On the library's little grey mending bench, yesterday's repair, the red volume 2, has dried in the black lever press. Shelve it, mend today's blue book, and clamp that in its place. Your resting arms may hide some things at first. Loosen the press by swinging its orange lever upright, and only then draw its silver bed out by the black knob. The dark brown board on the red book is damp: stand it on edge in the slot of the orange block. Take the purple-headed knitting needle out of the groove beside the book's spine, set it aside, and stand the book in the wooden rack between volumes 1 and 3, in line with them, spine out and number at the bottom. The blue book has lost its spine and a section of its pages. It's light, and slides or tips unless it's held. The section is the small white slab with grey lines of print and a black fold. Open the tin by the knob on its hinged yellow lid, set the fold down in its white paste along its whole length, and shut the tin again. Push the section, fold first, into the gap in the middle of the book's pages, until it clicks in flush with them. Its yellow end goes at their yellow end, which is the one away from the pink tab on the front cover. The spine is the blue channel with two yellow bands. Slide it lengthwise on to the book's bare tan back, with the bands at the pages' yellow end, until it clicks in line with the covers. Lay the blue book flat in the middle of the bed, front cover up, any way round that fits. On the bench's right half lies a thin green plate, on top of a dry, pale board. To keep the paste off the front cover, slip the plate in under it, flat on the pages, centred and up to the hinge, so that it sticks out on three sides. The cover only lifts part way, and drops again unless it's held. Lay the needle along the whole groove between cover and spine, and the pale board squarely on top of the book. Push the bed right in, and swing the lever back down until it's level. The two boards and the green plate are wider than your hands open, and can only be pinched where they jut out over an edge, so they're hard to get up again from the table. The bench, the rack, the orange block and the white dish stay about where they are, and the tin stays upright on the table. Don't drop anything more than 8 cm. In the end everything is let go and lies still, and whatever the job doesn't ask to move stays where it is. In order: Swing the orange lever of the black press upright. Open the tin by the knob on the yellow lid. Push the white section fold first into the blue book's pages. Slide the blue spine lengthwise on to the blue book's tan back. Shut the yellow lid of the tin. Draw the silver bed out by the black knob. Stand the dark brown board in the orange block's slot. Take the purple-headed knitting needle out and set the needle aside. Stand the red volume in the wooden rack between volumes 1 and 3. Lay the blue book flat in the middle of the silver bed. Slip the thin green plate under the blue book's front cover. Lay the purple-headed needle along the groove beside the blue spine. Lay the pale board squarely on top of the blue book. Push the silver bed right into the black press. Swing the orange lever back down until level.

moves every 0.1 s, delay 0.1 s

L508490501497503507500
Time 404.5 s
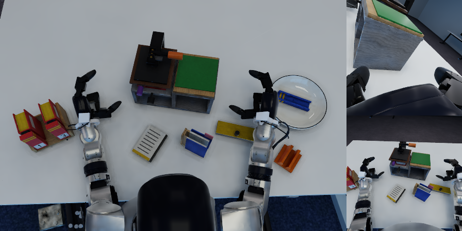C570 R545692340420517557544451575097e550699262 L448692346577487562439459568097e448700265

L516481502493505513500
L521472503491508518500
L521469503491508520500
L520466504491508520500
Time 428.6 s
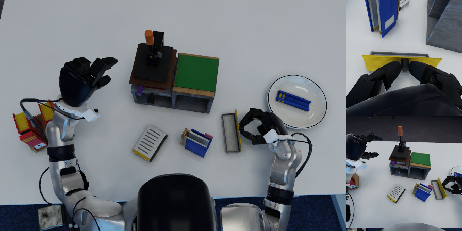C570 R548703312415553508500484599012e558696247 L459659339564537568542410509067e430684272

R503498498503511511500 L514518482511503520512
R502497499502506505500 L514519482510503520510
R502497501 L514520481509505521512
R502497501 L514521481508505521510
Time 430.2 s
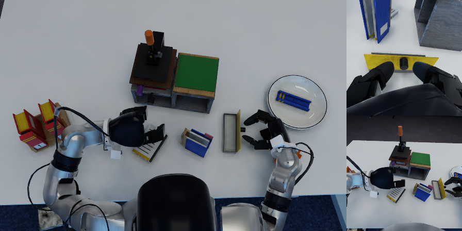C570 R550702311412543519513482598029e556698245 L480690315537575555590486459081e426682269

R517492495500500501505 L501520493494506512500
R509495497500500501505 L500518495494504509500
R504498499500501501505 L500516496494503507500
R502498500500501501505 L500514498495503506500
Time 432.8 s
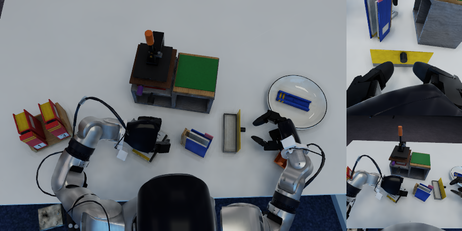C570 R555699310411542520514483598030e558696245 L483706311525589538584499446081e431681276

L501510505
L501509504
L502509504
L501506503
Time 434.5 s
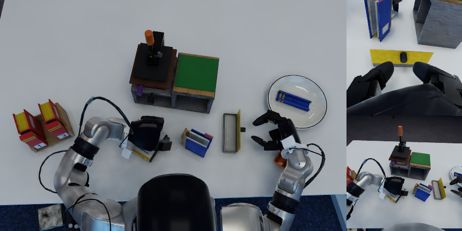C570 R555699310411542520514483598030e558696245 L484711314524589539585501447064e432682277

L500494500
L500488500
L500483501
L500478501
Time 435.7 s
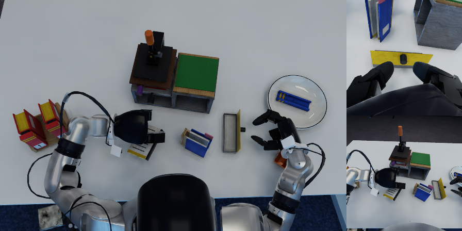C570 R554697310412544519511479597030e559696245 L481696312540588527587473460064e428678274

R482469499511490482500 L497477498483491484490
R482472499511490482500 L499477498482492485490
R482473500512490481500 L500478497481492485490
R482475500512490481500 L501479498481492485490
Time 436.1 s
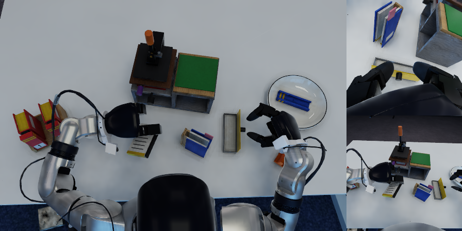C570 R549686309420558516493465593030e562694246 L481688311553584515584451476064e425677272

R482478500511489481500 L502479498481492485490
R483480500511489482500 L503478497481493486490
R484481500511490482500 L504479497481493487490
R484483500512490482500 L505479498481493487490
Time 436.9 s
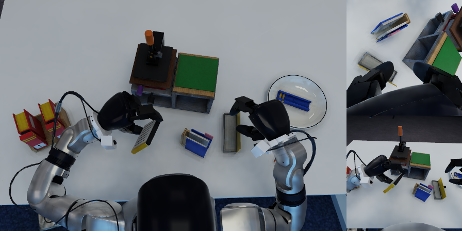C570 R537671308445581521452449572030e568687254 L483675309577564493563425519064e421674267

R487487501513491483500 L507483501480492489490
R488488501513491483500 L507485501480492489490
R488489502513491483500 L508485502481492488490
R488490502513492483500 L508487502481492488490
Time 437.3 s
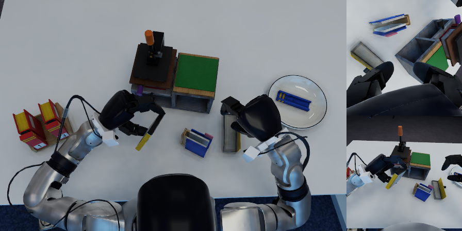C570 R532666308458586529434449555030e570683258 L486669309586549487550424543064e420673266

R488490502513492483500 L509488503481493489490
R489491502513492483500 L509490504481493489490
R489492502513492484500 L509491505481493489490
R490493503513492484500 L510492505482493488490
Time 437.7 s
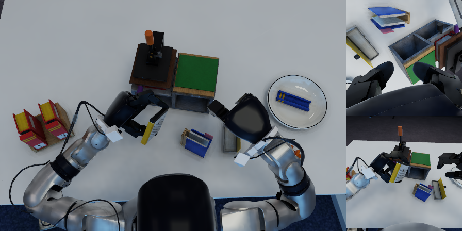C570 R528662308471587540419456538030e571679262 L489665310593533485534431564064e421673266

R490493503513492484500 L511494505482493488490
R490493503513493484500 L511496506482494488490
R490494503513493484500 L511498507482494488490
R490495503513493484500 L510501508483495487490
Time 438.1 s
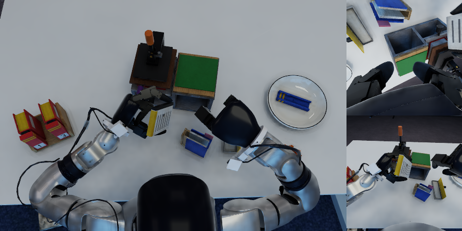C570 R523659308482583553408467520030e572674266 L493663312598514487518444581064e423676268

R490496502513493484500 L510502508484495486490
R490496503514493484500 L510504509484496486490
R490496503514493484500 L509508511483496486490
R490497503514494483500 L507510512483496486490
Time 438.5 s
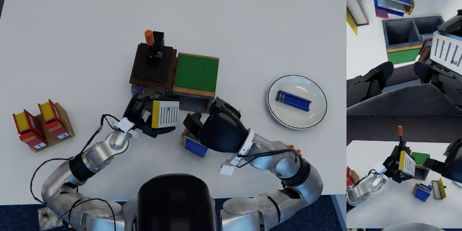C570 R519657307490574566402483504030e572669270 L498664314599493490506460591064e427682270

R490498503513494483500 L506510511484497485490
R490498503513494484500 L506509510484497485490e518521497
R490499504513494484500 L506507510484497485490
R490499504514494484500 L504503508485496487490
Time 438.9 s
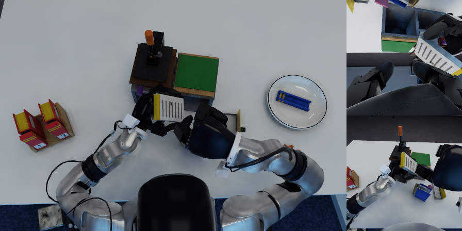C570 R514655306496562578400503492030e571664274 L501667317596472497497480598064e433688270

R490500504514495484500 L502500507486495489490
R490500504514495484500e489494518 L502499504489496491490
R490500504514495484500e488494519 L502497502492497493490
R490500504514495484500 L501497500496498497490
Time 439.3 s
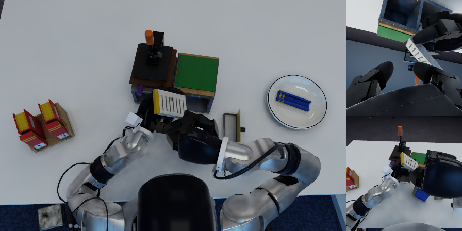C570 R509654306497547588404524484030e568661280 L502668320591459507491497600064e437692270

R491501505514496483500 L501497499
R490501505514496483500 L500497499
R489501505514497483500 L500497499
R489502505514497484500 L500497499
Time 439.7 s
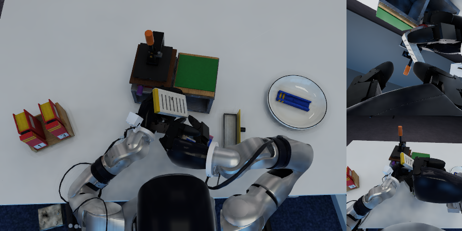C570 R504654305496530595413546482030e564657285 L502668320590458510490501599064e438693270

R488502504514497484500 L500497499
R489502505514497484500 L500497499
R489501505513498485500e479492516 L501497499
R493501506509500489500e483497512 L501497499
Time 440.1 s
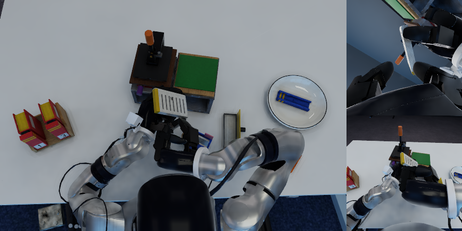C570 R499655303492514599426565485030e558653290 L502668320590458510490501599064e438693270

R494500507507501492500 L500497499
R496499508507502492500 L501497499
R493498507508500492500 L501497499
R496497508506501495500 L501497499
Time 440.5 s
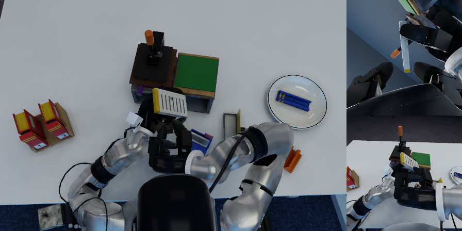C570 R496656303489505599435575489030e552652293 L502668320590458510490501599064e438693270

R496498509505502496500 L501497499
R495497510506502496500 L501497499
R496496509505502497500 L500498499
R499495509503503499500
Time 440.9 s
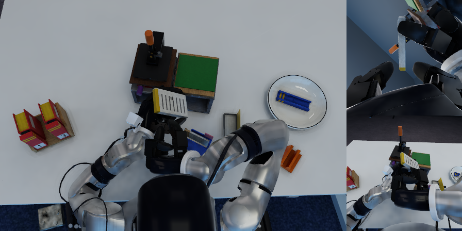C570 R494657303487500599441580492030e550650295 L502668320590458510490501599064e438693270

R500495508502504501500e496502502
R500495507502504502500e496502502
R500495506501503502500
R501494506501503502500
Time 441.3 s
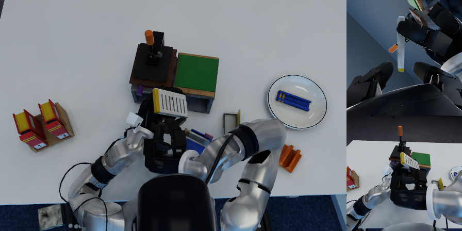C570 R494657304487499599442581493030e548651295 L502667320590458510490501599064e438693270

R501494506500503502500
R500495505500503502500
R500495505500503502500
R500495506501503502500
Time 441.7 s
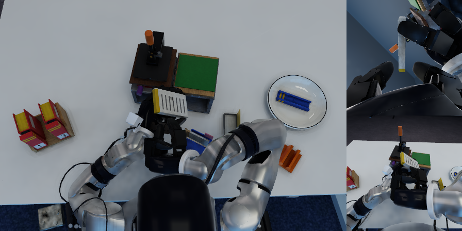C570 R494657304488498599441581494030e549651295 L502667320590458509490500599064e438693270

R500495505500503502500
R500495505500503501500
R500496505
R500496506500503502500
R500496506500503502500
R500496506500503502500
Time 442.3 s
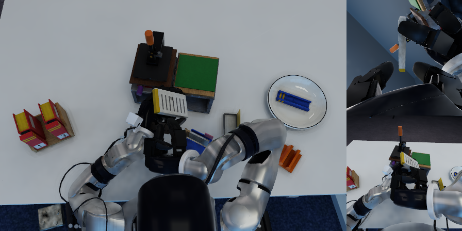C570 R494657304488499599442581494030e549651295 L502667320590458509490500599064e438693270

R500495505
R500495505
R500495505
R500495506501502502500
R500495506501502502500
R500495504
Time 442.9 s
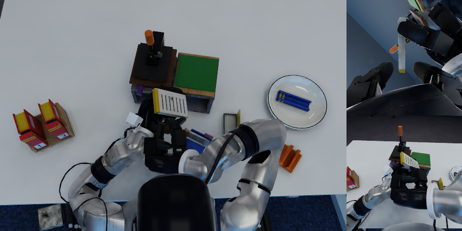C570 R494657304488499599441581493030e549651295 L502667320590458509490500599064e438693270

R500495505501502501500
R500496504
R500496504
R500496504
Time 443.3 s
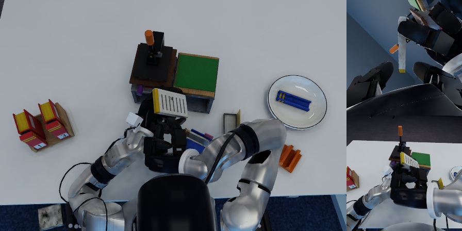C570 R494657304488499599441581494030e549651295 L502667320590458509490500599064e438693270

R500496504
R500497504
R500497504
R500497504
R500496504
R500496504
R500497503
R500497502
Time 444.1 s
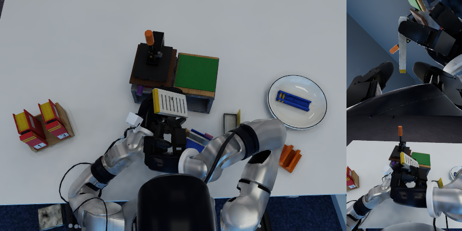C570 R494656305488499599441581494030e549651295 L502667320590458509490500599064e438693270

R500497502
R499496509502502501500
R499496514503502502500
R499495517503502502500
R499494515503502502500
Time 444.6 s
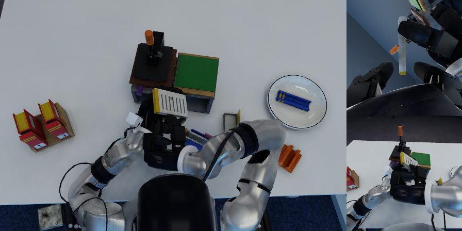C570 R494656307489499599441581495030e548652295 L502667320590458509490500599064e438693270

R499494513503501502500
R499495512503501502500
R500495511503501501500
R500495509
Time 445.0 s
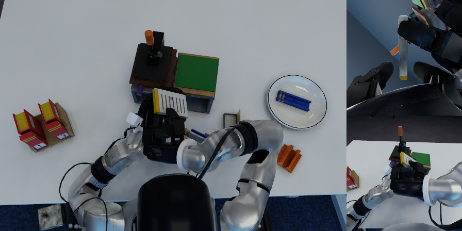C570 R493656311489497599440580496030e548654296 L502667320590458509490500599064e438693270

R500496508
R499496508
R500496506
R500496504
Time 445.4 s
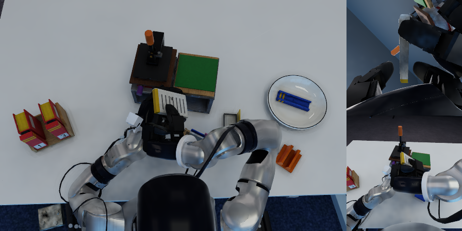C570 R493656312489496599440580497030e548655296 L502667320590458509490500599064e438693270

R500497503
R500497503
R500497503
R500497502
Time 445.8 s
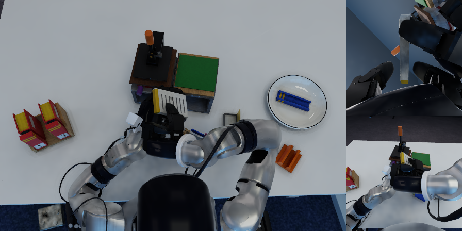C570 R493655313489495599440580497030e548655296 L502667320590458509490500599064e438693270

R500497502
R500497502
R500497502
R500497502
R500497502
R500497502
R500497502
R500498502
hold
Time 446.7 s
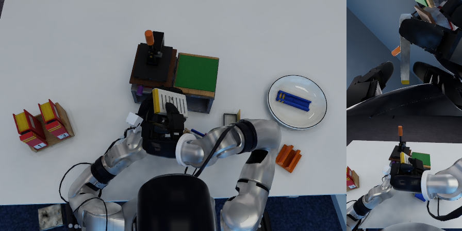C570 R493655313490495599440580498030e548655296 L502667320590458509490500599064e438693270

hold
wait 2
R500501499
R500502497
R500502497
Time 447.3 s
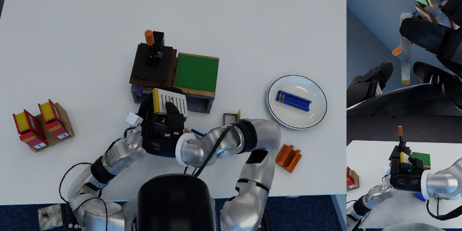C570 R493655313491494599439580499030e548656296 L502667320590458509490500599064e438693270

R500503497
R500503498
R500503498
R499502498
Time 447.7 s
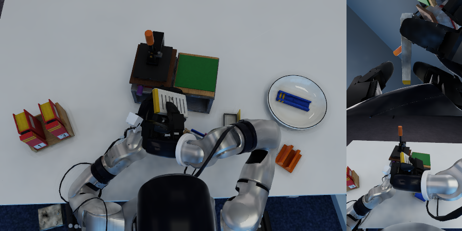C570 R493655313491494599439579500030e548656296 L502667320590458509490500599064e438693270

R499502498
R500502498
R499502498
R500502498
R500502498
R499502498
R500502498499499500496
R500502498
R499502498
hold
R500501498
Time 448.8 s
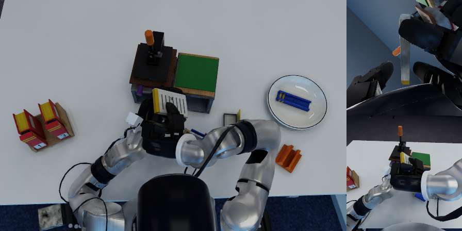C570 R493655313491494599439579499030e548656296 L502667320590458509490500599064e438693270

R500501498
R499502497499498499500
R499502497498498498500
R499502497498498498500
R500502498
R500502499
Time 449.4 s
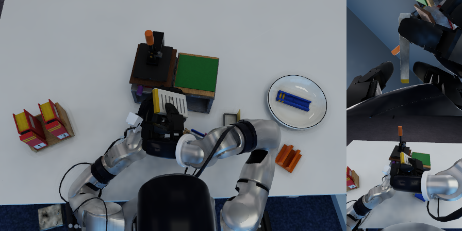C570 R493655313489495599440580497030e548656296 L502667320590458509490500599064e438693270

hold
hold
hold
hold
R500501499500500500471
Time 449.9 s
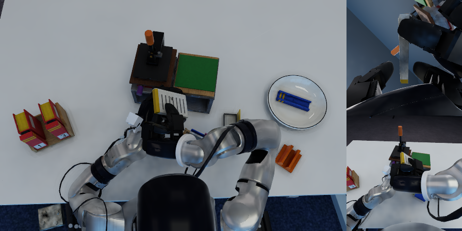C570 R493655313489496599440580497030e548656296 L502667320590458509490500599064e438693270

R500500499500500500471
R500500499500500500482
R500501499500500500492
R500501499500500500492
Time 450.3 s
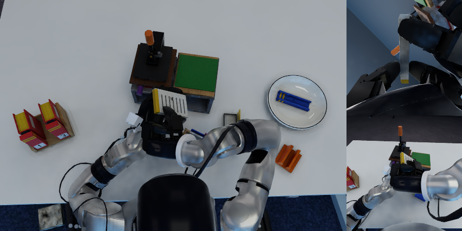C570 R493655313489496599440580497011e548656296 L502667320590458509490500599064e438693270

R500500499500500500492
hold
hold
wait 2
R500500500 L500500500500500500525
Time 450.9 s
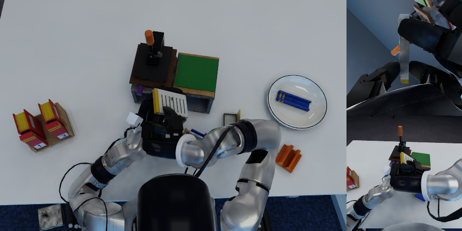C570 R493655313489496599440580497011e548656296 L502667320590458509490500599064e438693270

R500500501501500500492 L500500500500500500525
L495502500500500500521
L490505500500500500514
L482507499500500499510
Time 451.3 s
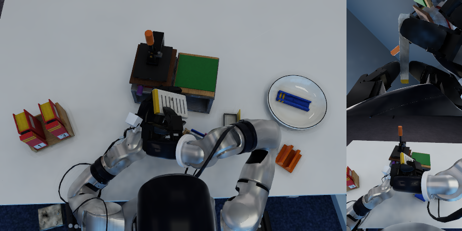C570 R493656313489496599440580497011e548656296 L501668320590458510490500599077e437693269

L478508498501500499507
R506499501494504504492 L484504498501500499505
R511498501488507508492 L494499499501501499505
R513492501482509512492 L499497499
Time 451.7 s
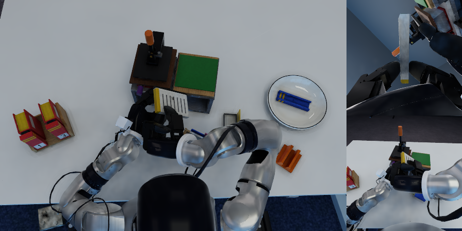C570 R494655313492498600439579497011e549655295 L495671319590458510489501599081e433692264

R511486500481508514492
R509481500480507514492
R509479500479507513492
R510479501479507512492
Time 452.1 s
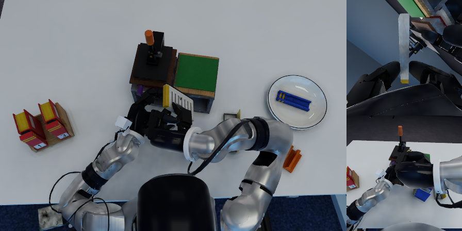C570 R498651314501518598428568488011e553651293 L495671319590458510489500599081e433692264

R512481502478508512492
R514485503477508510492
R515488504477508509492
R518495506477509506492 L502490503502503507500
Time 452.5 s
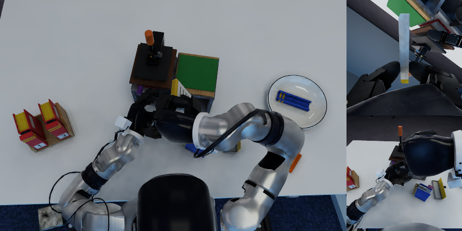C570 R503645315507542591419556481011e556645290 L495670319590458510489500599081e433691265

R521501507477509505492 L505479505504505514500
R524508508477510504492 L507476504504507519500
R525513508477510503492 L508480501502508519500
R527519508478511502492 L508486499501508520500
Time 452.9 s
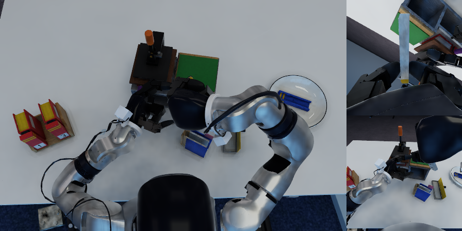C570 R511646319516564576414547479011e558643288 L497664320596473501497493600082e430684272

R528523508479512502492 L508488497502508519500
R528527507480513503492 L507492498501507519495
R527528505482512504492 L506494498501506518495
R519520503487508504492 L503498500500504513500
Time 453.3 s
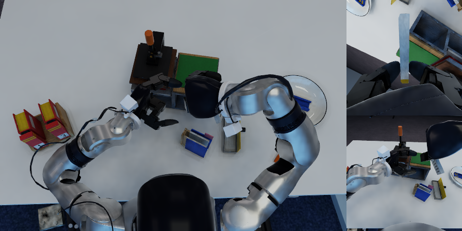C570 R522655323526580555411542482011e561645286 L500659318599497489511491599081e429673280

R517520501489508505492 L503501499500504512494
R518523501488510506492 L504500499501505514494
R516520501490509505492 L503499500501504512500
R516520501490509507492 L502502500501504513493
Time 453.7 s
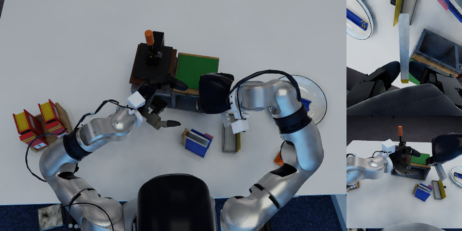C570 R529664323529588538408536488011e565649283 L502658315597514480521492597077e430665283

R519525500489511508492 L503504499501505514494
R516520500491509507492 L502502500502503512500
R513518499492508509492 L502506500502503513493
R515521498491510512492 L504509498503505515494
